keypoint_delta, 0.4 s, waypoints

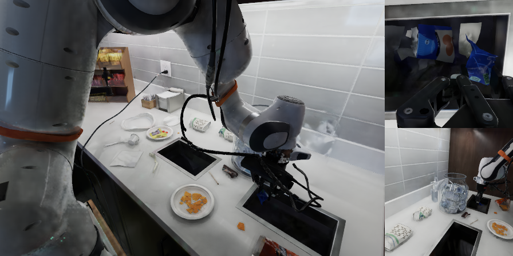R 248 513 461, -1 100 0, -70 -1 72, 32. Camera 550, 0 48 88, 100 1 0

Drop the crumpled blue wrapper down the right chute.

R521505495499499503504500495
